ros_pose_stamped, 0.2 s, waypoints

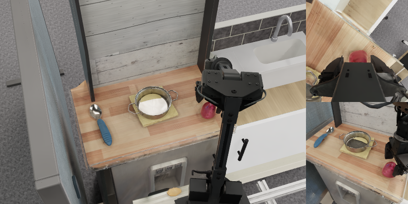R 269 -108 39, 2 -1 -100, -80 -59 -1, 50. Camera -283 225 897, 56 -18 -81, -30 -96 0
pose: {position: {x: 0.2689, y: -0.1085, z: 0.0392}, orientation: {x: -0.893, y: 0.450, z: -0.013, w: 0.001}}
gripper: {position: 0.0500}

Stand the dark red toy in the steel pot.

pose: {position: {x: 0.2661, y: -0.1050, z: 0.0200}, orientation: {x: -0.895, y: 0.447, z: -0.003, w: 0.003}}
gripper: {position: 0.0283}
